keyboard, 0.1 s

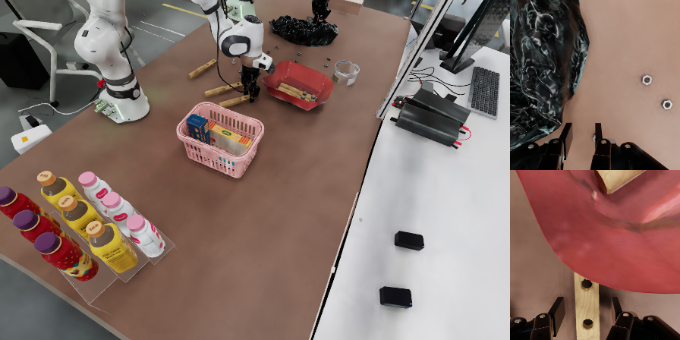R 24 834 1044, -1 100 0, 47 0 -88, 56. L 378 692 1511, 1 100 0, 45 0 -89, 30. Camera 852, 5 80 59, 100 -6 0

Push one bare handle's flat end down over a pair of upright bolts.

R> x40
